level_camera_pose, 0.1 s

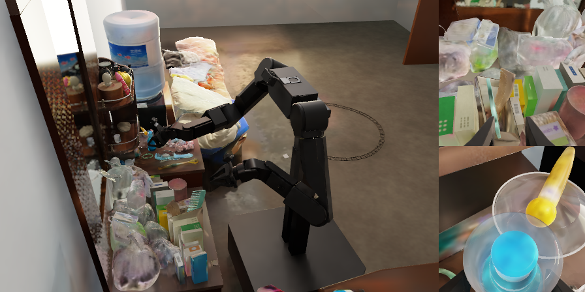R -340 1201 1796, -77 57 28, 34 0 94, 53. L -25 1096 1354, -95 31 -6, -9 -6 99, 23. Base. Camera 1254, 0 56 83, 100 0 0
R415800699423557528534500594053 L494774589405531494491494599023 B500500500

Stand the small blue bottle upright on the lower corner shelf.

R415800699423557528534500594043 L494774588405531493491494599023
